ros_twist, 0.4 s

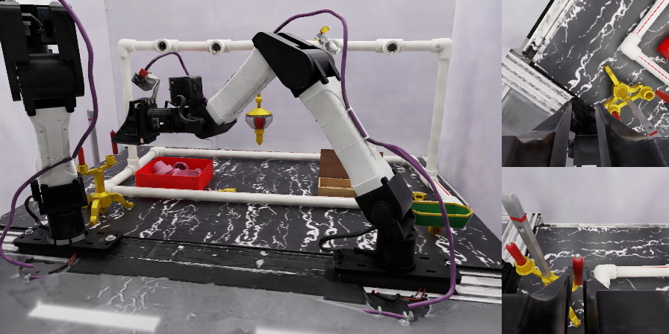R 205 293 178, 0 100 -4, 100 0 -1, 11. L 139 426 260, 44 35 -83, 61 -79 -1, 29. Camera -589 -155 383, 94 15 -31, 16 -99 0

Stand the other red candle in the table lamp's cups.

right_twist: {linear: {x: -0.002, y: 0.000, z: 0.000}, angular: {x: 0.00, y: 0.01, z: 0.00}}
right_gripper: {position: 0.000}
left_twist: {linear: {x: 0.000, y: 0.000, z: 0.000}, angular: {x: 0.00, y: 0.00, z: 0.00}}
left_gripper: {position: 0.030}
